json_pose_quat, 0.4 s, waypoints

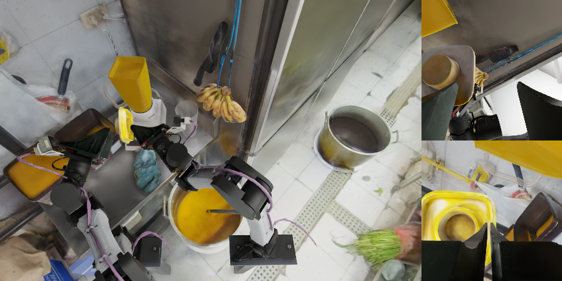R 336 192 275, 75 60 27, 43 -13 -90, 4. L 252 237 369, 89 -30 34, -41 -21 89, 83. Camera -130 -43 963, 51 -1 -86, -2 -100 0
{"right": {"position": [0.336, 0.192, 0.275], "rotation": [0.641, -0.582, 0.157, -0.475], "gripper": 0.004}, "left": {"position": [0.252, 0.237, 0.369], "rotation": [0.577, 0.515, 0.254, 0.581], "gripper": 0.083}}

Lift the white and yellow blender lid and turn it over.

{"right": {"position": [0.327, 0.183, 0.330], "rotation": [0.674, -0.533, 0.161, -0.485], "gripper": 0.000}, "left": {"position": [0.254, 0.243, 0.366], "rotation": [0.578, 0.512, 0.265, 0.578], "gripper": 0.082}}
